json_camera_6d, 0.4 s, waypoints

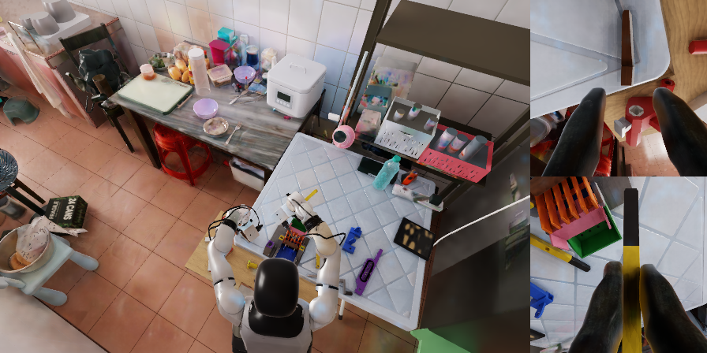R 110 146 1118, -1 34 94, -59 -76 27, 12. L -102 236 1207, -11 56 82, -75 50 -44, 37. Camera 1199, 2 -57 -82
{"right": {"position": [0.110, 0.146, 1.118], "rotation": [-0.805, 0.555, -0.209, -0.593, -0.758, 0.271], "gripper": 0.012}, "left": {"position": [-0.102, 0.236, 1.207], "rotation": [0.657, 0.658, -0.368, -0.747, 0.500, -0.439], "gripper": 0.037}}

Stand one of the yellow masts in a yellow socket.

{"right": {"position": [0.095, 0.186, 1.141], "rotation": [-0.467, 0.821, -0.329, -0.881, -0.401, 0.251], "gripper": 0.000}, "left": {"position": [-0.103, 0.232, 1.206], "rotation": [0.657, 0.661, -0.363, -0.747, 0.503, -0.434], "gripper": 0.038}}
